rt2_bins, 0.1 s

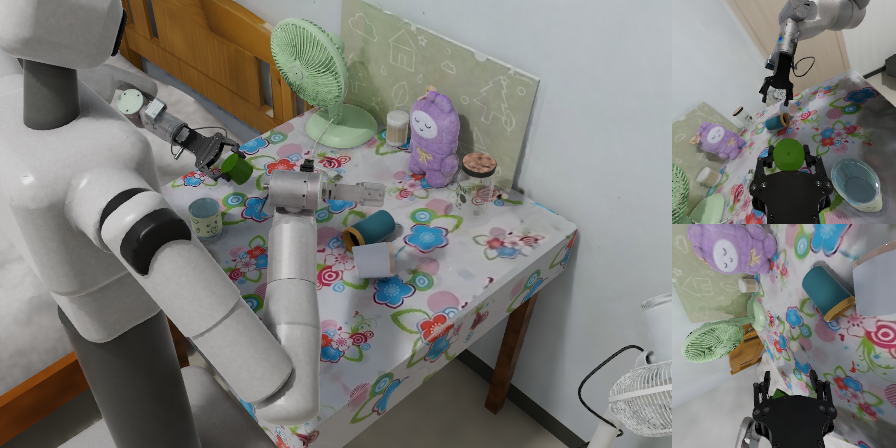R 412 -42 168, 55 55 -63, -48 -40 -78, 69. L 355 142 152, 28 -94 -21, -85 -14 -51, 51. Camera -226 -830 1000, 49 55 -68, 74 -67 0

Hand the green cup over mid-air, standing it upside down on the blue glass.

0 130 116 127 126 125 128 1 123 133 128 134 136 127 217
